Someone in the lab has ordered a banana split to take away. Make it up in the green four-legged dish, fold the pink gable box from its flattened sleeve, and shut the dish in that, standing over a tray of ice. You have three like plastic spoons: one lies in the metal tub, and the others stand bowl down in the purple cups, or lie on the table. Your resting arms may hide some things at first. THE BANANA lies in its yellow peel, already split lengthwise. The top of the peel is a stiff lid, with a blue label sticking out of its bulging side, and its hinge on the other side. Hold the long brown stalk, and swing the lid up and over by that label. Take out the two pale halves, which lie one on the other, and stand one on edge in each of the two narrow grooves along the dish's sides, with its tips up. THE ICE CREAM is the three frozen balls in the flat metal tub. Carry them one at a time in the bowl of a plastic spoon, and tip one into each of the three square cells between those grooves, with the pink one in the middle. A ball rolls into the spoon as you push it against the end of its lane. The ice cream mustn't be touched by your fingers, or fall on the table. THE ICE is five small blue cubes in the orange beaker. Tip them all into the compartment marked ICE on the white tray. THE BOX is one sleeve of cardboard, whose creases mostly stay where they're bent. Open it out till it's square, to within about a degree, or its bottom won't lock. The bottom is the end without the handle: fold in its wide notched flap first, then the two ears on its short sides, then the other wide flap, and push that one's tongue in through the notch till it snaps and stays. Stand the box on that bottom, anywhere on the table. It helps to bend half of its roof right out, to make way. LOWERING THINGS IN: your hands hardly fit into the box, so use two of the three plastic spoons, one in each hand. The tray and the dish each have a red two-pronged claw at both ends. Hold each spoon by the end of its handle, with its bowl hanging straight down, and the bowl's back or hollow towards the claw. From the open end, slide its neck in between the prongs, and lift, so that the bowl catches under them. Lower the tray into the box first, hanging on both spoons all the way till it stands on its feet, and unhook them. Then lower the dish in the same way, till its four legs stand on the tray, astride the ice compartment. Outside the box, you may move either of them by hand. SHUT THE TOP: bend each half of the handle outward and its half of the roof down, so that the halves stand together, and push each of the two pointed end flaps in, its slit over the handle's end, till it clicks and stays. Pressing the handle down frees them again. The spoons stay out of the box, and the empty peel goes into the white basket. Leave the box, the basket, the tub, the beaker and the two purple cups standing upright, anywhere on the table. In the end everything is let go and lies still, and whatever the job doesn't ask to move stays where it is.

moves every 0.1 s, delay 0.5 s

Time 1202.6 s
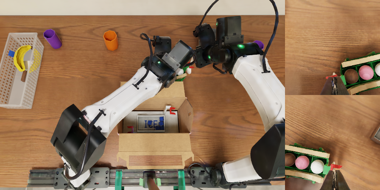C571 R548651345475582551590501543003 L513652337495576565600504502003

R500497502 L503492503
R499498501 L502494502
R498499500 L502496501
L501497501
L501498500
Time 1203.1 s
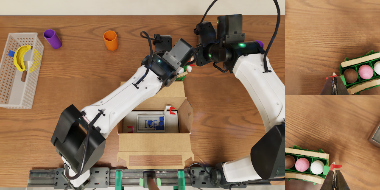C571 R548649346475582552591501542003 L514650338496576565600503502003

L501498500
L501498500
L501499500
R499501499 L501499500
R499501499
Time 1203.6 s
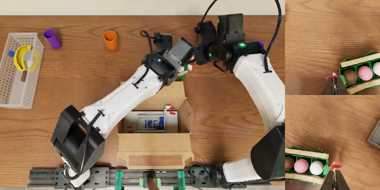C571 R549648347476581554591500541003 L514649338496575566600503503003

hold
R499501499
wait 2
R498497499 L501495500
R498493498 L500491500500498499497
R496485498499501500498 L498483500500496499497
R495477499 L497478500500494499497
R493468500502503500498 L495474501500493499497
R492463499502503500498 L494473501500492499497
R490462496501505499498 L491474502500496499497
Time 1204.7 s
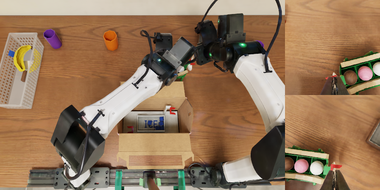C571 R549648347475581553591501541003 L514648338496575566600503503003

R488462496502507499498 L489474504500499499497
R485462495502508499498 L486475504499503500497
R483462494501509500498 L485472504498506499497
R483463494502509501498 L484470503499507499497
R483465494502510501498 L485467499499509498497
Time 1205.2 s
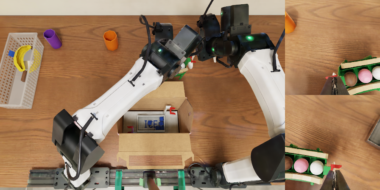C571 R547637346477582553592502538003 L512634338493574567600502508003

R483469492501510500498 L483468494500510498497
R482471492501510500498 L483467490501511497497
R481475493501510500498 L482468488502511497497
R481479493500511500498 L482472487501512497497
R481485492500511499498 L482479485499511498497
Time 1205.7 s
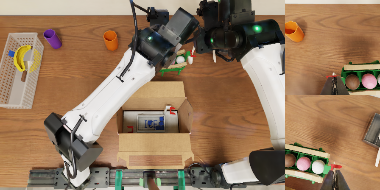C571 R542622342482582555595501530003 L507624341493573568600505505003

R481489493500510499498 L483485484497511499497
R483492488501509499498 L485492481494510499497
R483493485503508499498 L486495478491509500497
R486493480504507499498 L488495474491508499497
R490490474505506499498 L491490472493507497497
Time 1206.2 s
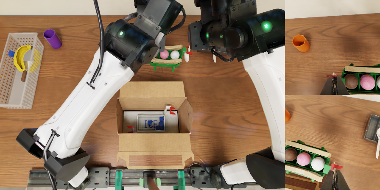C571 R535608335487580559598501520003 L499608339502568573600503495003

R496494468504503499498 L496491464495508495497
R499499465503500498498 L499494459496508495497
R500505465501497497498 L501501453496508496497
R501507467501496496498 L503510451495507498497
R501508468501496496498 L503515452494506499497
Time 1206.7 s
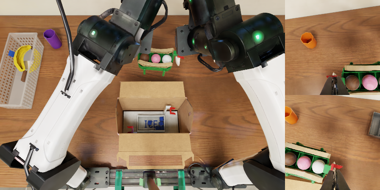C571 R527604328489578561599501516003 L492605333503573569599507489003

R500509467500496496498 L503516454493505499497
R499509466500495497498 L502516454493505499497
R498509467500495497498 L501516454494504499497
R499508481500498497498 L501516467494503499497
R498508485500499497498 L501516470494502499497
